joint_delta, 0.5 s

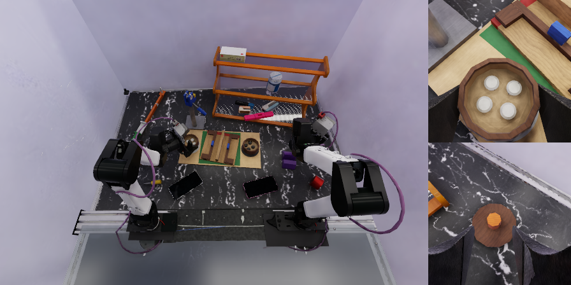R joints 3 84 35 10 52 31, 336 -409 91, 52 -77 -38, -82 -57 1, 44. L joints -6 102 31 45 42 20, 371 159 37, 59 -73 -34, -78 -62 -1, 80. Camera -117 18 845, 51 3 -86, 0 -100 -4

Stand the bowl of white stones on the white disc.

R500500500500500500501 L500503494503507499511
